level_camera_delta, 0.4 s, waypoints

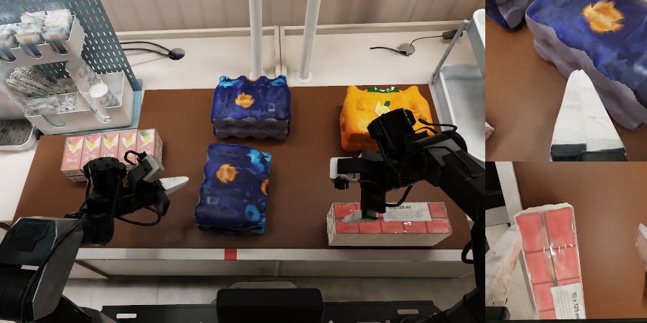R 181 712 297, -37 92 12, 13 -8 99, 97. L -183 742 353, 71 47 52, 59 0 -81, 0. Camera 908, -5 88 47, 100 6 0

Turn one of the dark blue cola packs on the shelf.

R379482536498498551501 L500500500500500500500
